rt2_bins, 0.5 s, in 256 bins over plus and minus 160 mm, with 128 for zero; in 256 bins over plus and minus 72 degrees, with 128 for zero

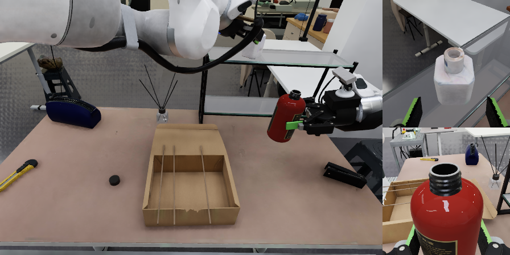R 421 -262 221, 9 97 -24, 100 -9 0, 70. L 624 -160 377, 64 -60 -48, -67 -74 2, 80. Camera -54 20 554, 78 -3 -62, 0 -100 4

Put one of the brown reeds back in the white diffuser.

0 128 128 128 128 128 128 169 62 196 74 136 161 135 196
